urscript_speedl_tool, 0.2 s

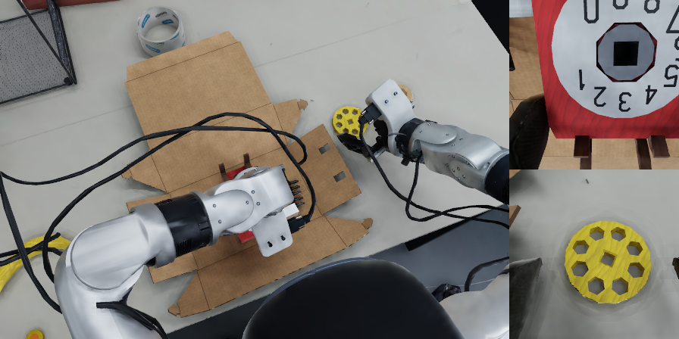R 179 645 335, -51 64 57, 75 1 66, 81. L -12 623 201, -13 94 31, -92 1 -40, 74. Camera 674, 0 93 36, 100 0 0

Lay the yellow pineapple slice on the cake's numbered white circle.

speedl(in_tool([-0.015, -0.003, 0.037, 0.00, 0.00, 0.00]), a=5) # right
rq_move(0) # right
speedl(in_tool([0.008, 0.001, 0.016, 0.00, 0.00, 0.00]), a=5) # left
rq_move(151) # left
